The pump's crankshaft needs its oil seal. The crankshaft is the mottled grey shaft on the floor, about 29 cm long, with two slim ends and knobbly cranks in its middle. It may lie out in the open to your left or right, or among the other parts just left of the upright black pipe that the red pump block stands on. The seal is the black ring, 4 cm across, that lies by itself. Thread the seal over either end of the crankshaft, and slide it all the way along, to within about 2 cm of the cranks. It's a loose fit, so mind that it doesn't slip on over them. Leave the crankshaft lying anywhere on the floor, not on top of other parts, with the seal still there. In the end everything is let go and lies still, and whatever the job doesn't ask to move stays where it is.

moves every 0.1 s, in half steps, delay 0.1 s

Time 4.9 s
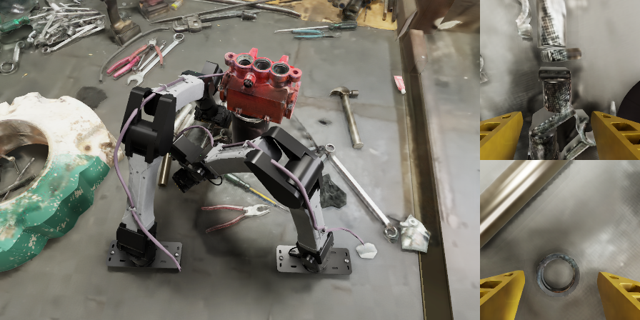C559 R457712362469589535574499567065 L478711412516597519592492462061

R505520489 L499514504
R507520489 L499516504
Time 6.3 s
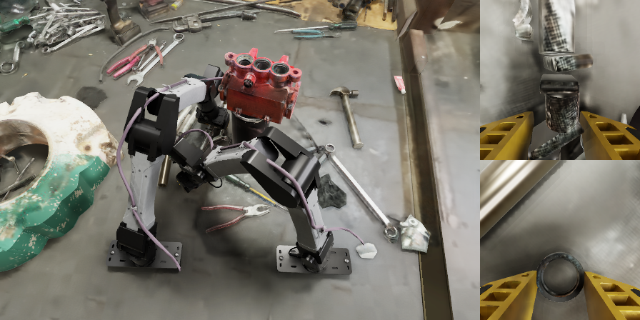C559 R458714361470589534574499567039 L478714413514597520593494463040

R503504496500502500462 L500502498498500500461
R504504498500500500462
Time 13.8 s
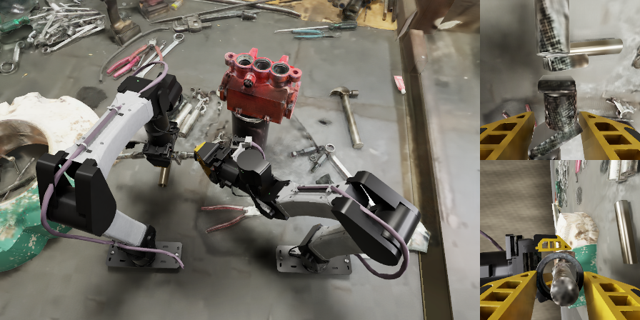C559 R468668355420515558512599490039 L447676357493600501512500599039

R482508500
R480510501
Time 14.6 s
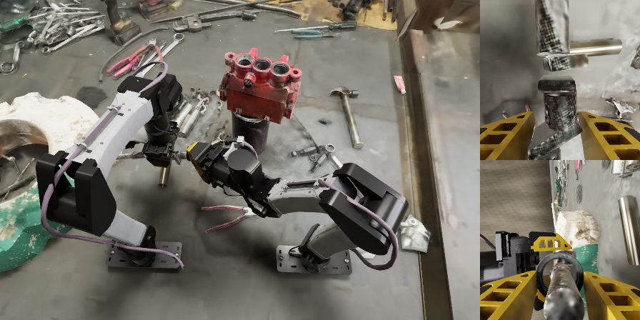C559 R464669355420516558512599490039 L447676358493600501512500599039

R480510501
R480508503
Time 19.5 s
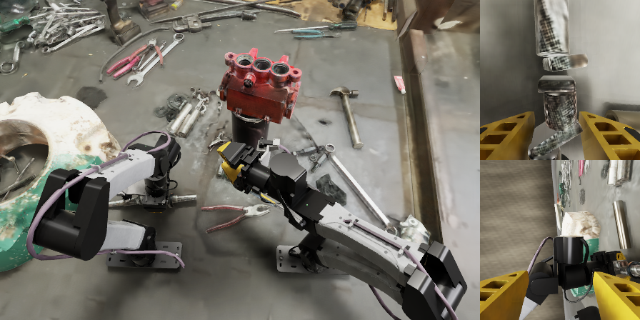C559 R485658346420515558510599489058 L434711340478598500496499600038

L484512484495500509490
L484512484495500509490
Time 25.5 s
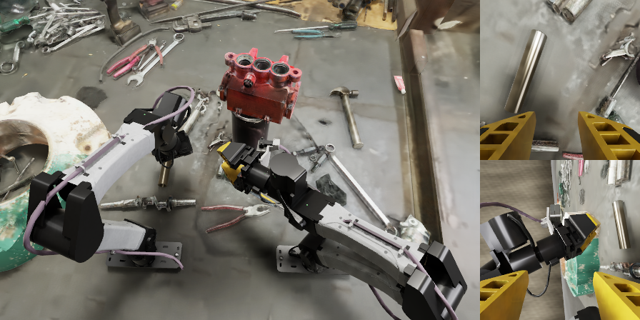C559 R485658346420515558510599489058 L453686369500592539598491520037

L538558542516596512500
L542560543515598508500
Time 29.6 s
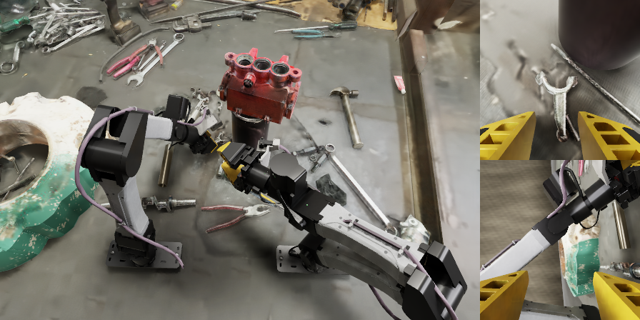C559 R485658346420515558510599489058 L476710394558575533550499414037

L504514503
L504516503
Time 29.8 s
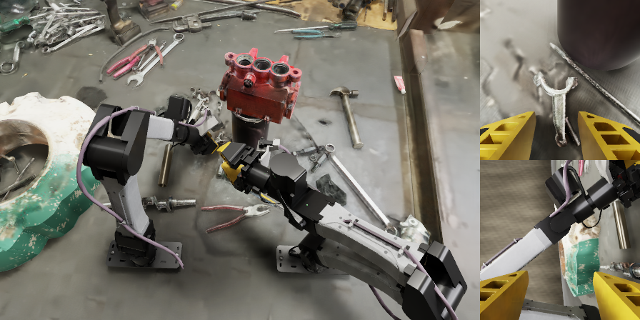C559 R485658346420515558510599489058 L476711394558574533550500414037

L504520503
L504518499
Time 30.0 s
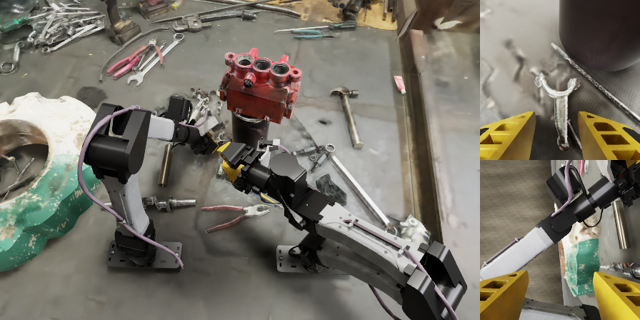C559 R485658346420515558510599489058 L476713395558574533550500414037

L502512498
L502506500
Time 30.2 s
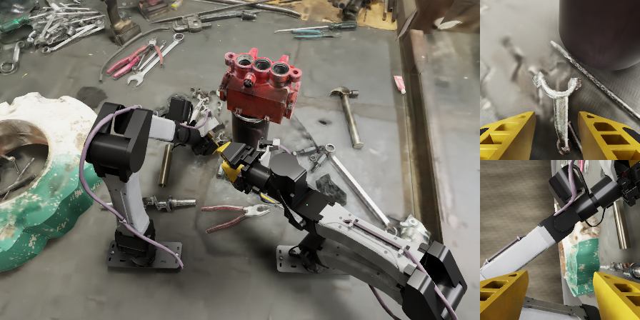C559 R485658346420515558510599489058 L476713395558575533550499414037

L502504500498498502470
L502504500498498502471
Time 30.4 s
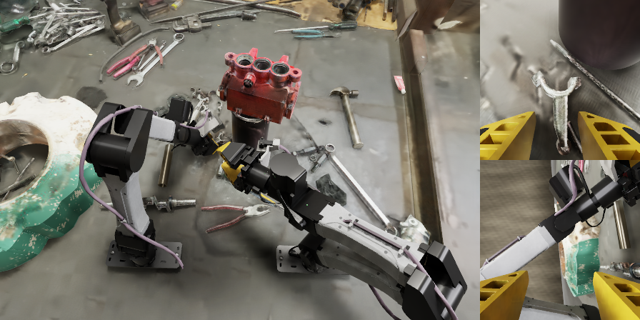C559 R485658346420515558510599489058 L476713394558575533550499414019

L502504500498498502488
L498504502
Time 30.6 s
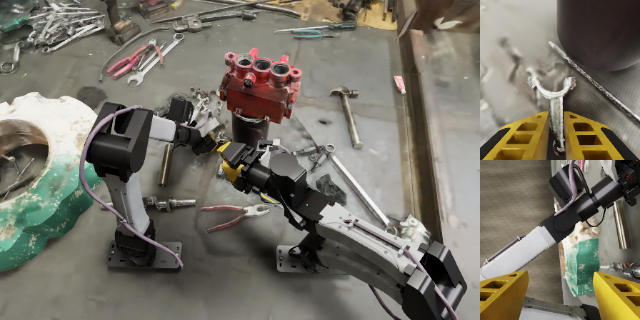C559 R485658346420515558510599489058 L477713394558574533550499413011

L498504502
L498504502
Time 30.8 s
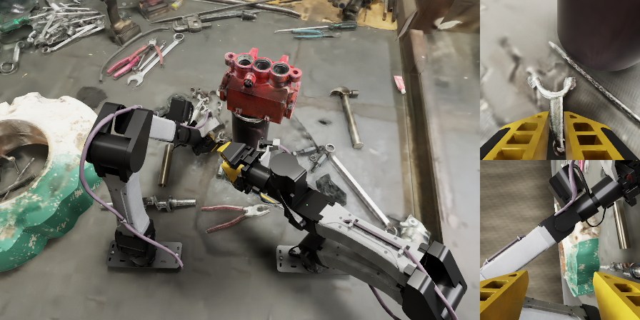C559 R485658346420515558510599489058 L477713394558574533550499414011

L500504502498498502504
hold
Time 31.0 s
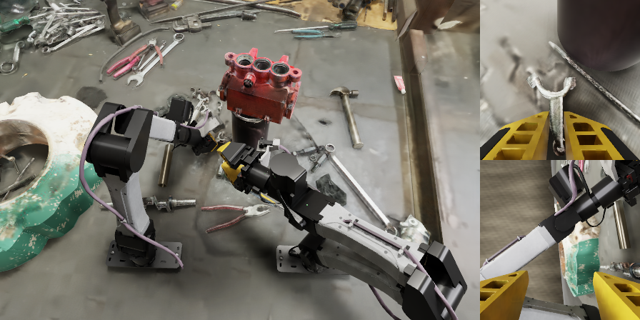C559 R485658346420515558510599489058 L477713394558574533550499414011

hold
hold
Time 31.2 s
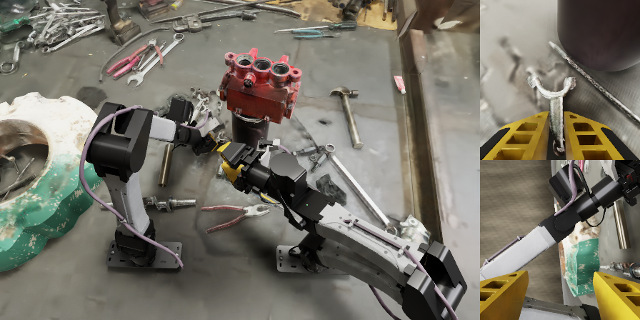C559 R485658346420515558510599489058 L477713394558574533551499414011

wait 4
L501502508
L504502514
L505502522
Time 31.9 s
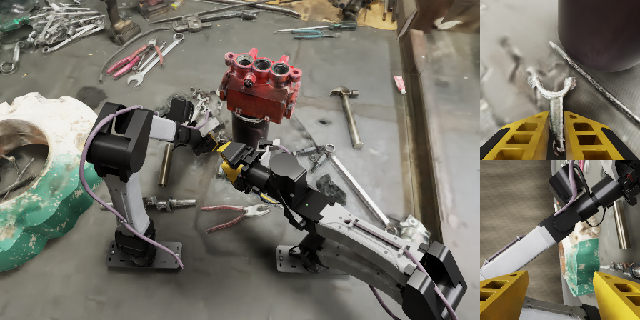C559 R485658346420515558510599489058 L477713395558575533551499414011

L506502528
L503502526
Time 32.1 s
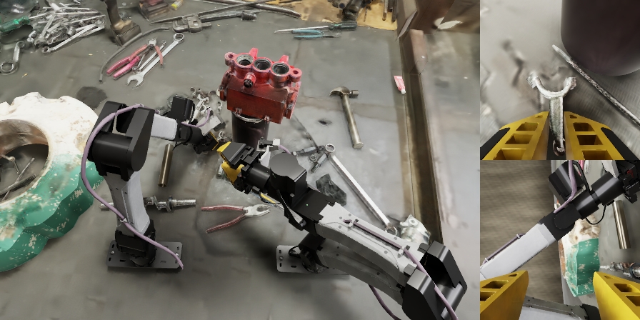C559 R485658346420515558510599489058 L478713397557575533551499414011

L503502520
L502502512500500500524
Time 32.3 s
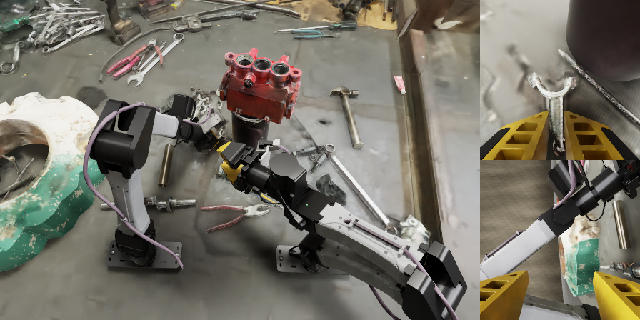C559 R485658346420515558510599489058 L478713398557575533551499414011

L501502508500500500524
L501498508500500500514
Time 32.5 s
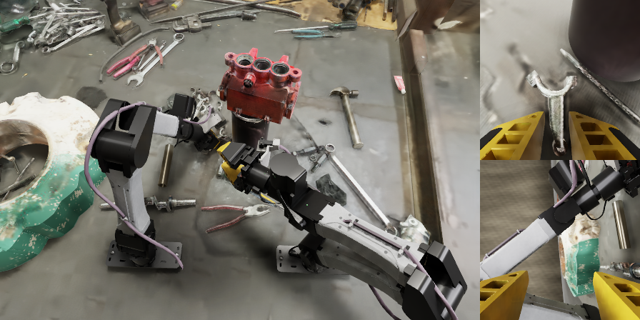C559 R485658346420515558510599489058 L478715398556576533551499414033

L501492508
L501492508
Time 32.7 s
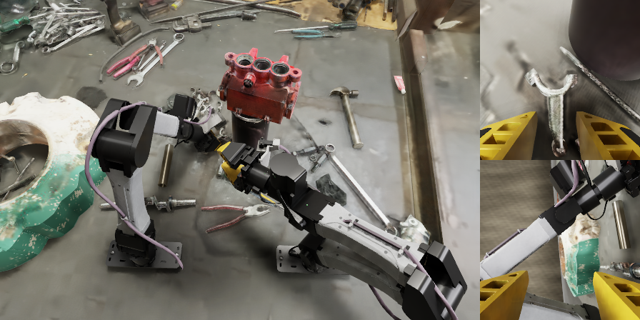C559 R485658346420515558510599489058 L478715398556576533552499414034

L503492508
L503492506
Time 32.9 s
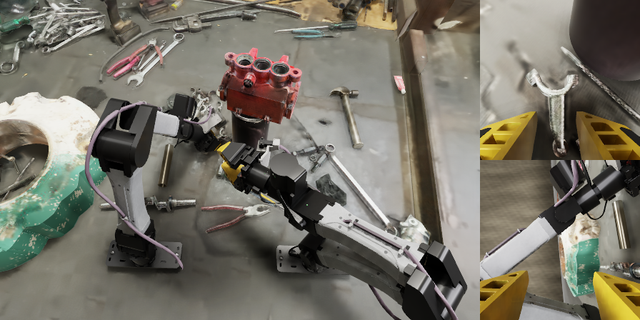C559 R485658346420515558510599489058 L478715399556576533552499414034

L503492506
L500492502
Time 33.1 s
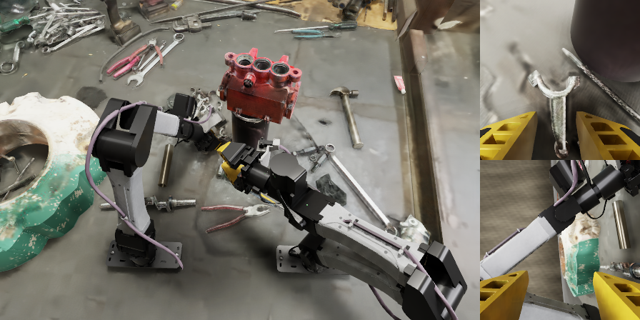C559 R485658346420515558510599489058 L478714399556576533552499414034

L500492502
L496474497
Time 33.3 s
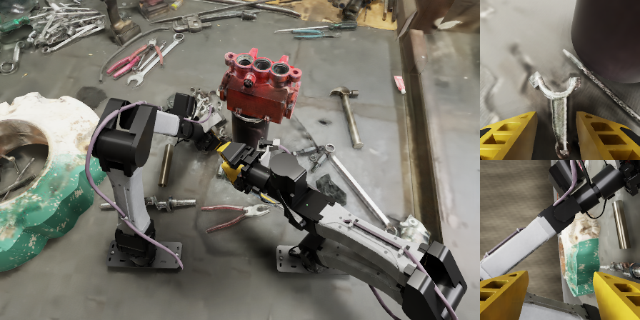C559 R485658346420515558510599489058 L478714399556576533552499414034

L489454493
L476424487506502497500
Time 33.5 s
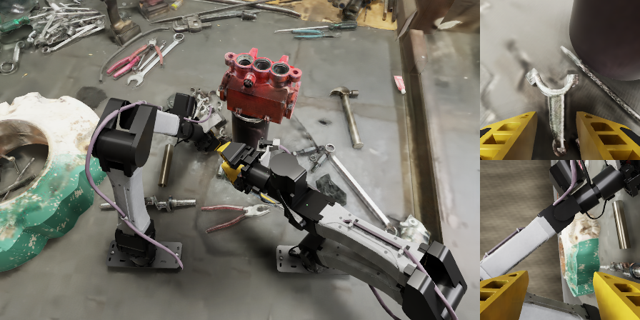C559 R485658346420515558510599489058 L477714397555578530552496415034

L460396485510502497500
L454388488515504494500
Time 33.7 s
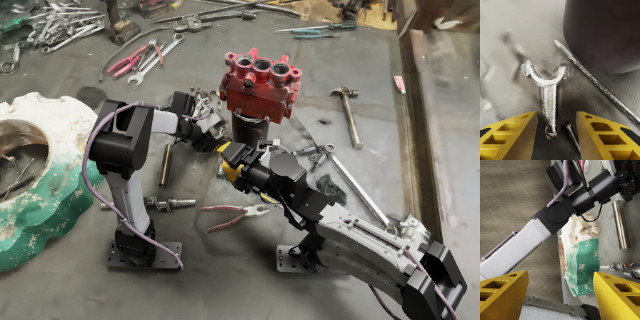C559 R485658346420515558510599489058 L474709395554579528553494415034

L456398489515504494500
L475432493513506494500
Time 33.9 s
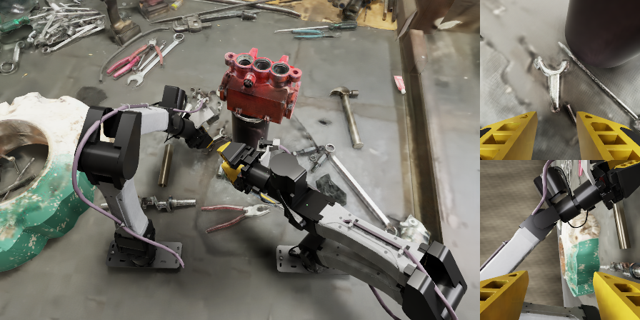C559 R485658346420515558510599489058 L470702393555578530553495416034

L490456501514506496500
L499470504512506497500
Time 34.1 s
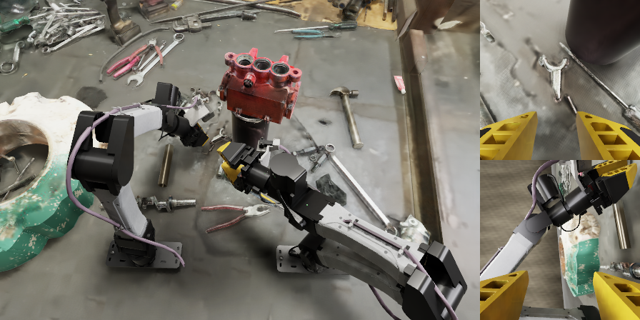C559 R485658346420515558510599489058 L469700393555578531553496415034

L500474502510506497500
L500474502510504497500
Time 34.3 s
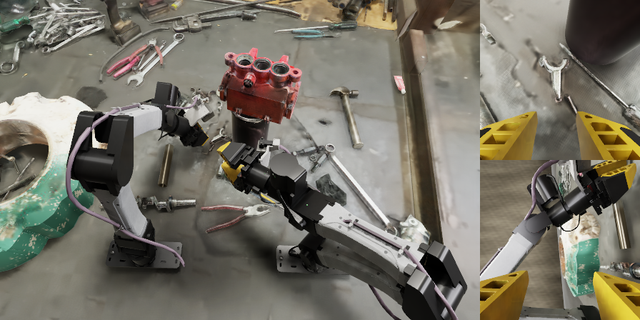C559 R485658346420515558510599489058 L469700393555578531552496415034

L500472502510504497500
L498476502508502497500
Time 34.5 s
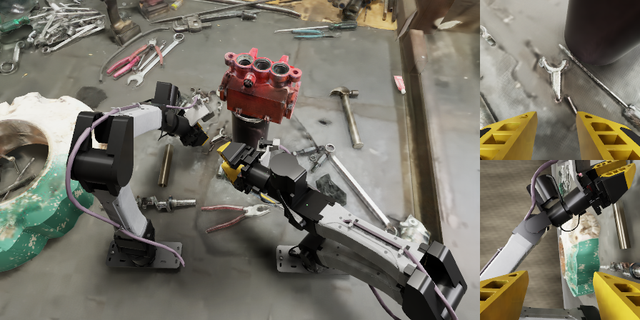C559 R485658346420515558510599489058 L469698393556577532552498414034

L498486502
L500496500
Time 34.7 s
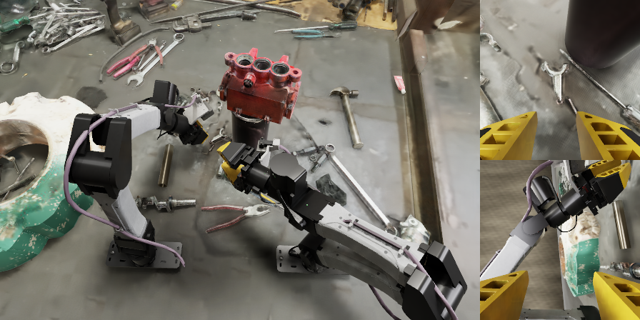C559 R485658346420515558510599489058 L469696394557576533551499414034

hold
hold
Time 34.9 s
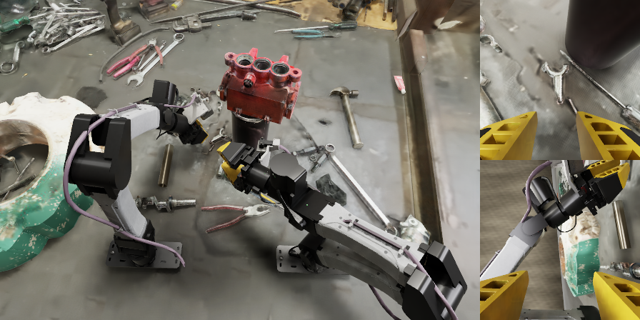C559 R485658346420515558510599489058 L469696394557575533551499414034

hold
hold
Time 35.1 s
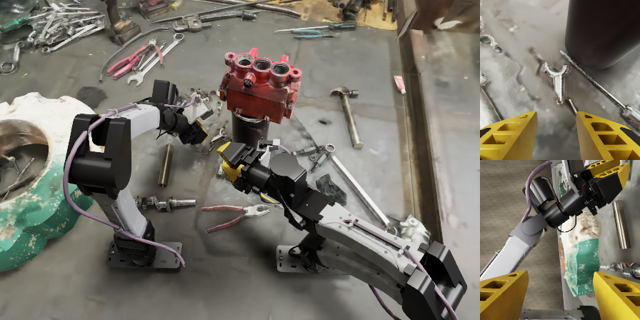C559 R485658346420515558510599489058 L469696394557575533551499414034

hold
hold
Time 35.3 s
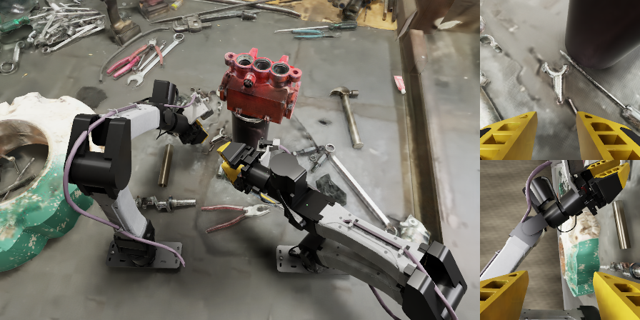C559 R485658346420515558510599489058 L469696394557575533551499414034

hold
hold
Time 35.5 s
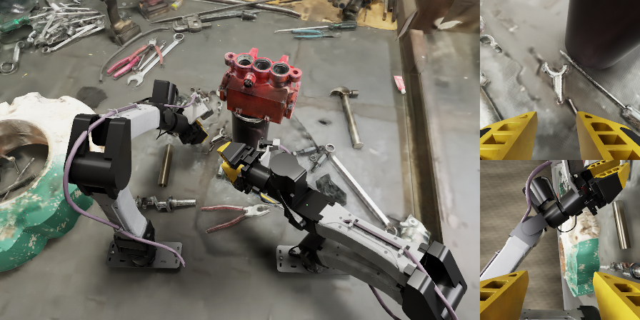C559 R485658346420515558510599489058 L469696394557575533551499414034

hold
hold
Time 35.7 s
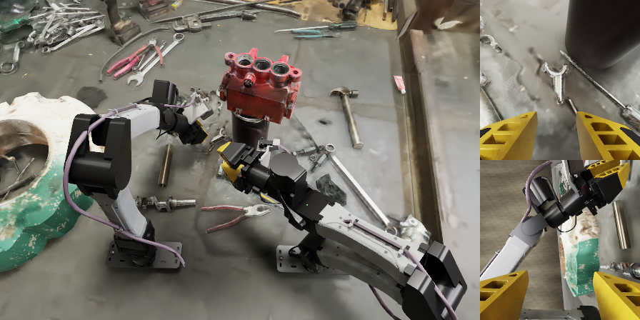C559 R485658346420515558510599489058 L469696394557575533551499414034

hold
hold
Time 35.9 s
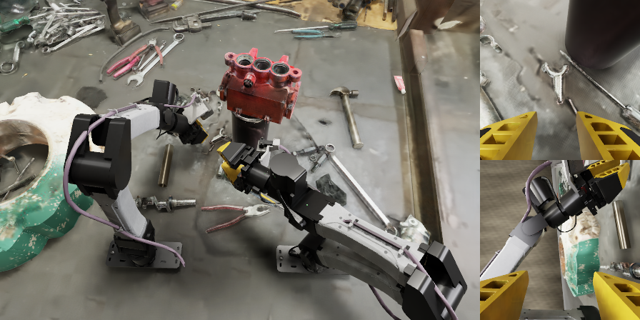C559 R485658346420515558510599489058 L469696394557575533551499414034

done
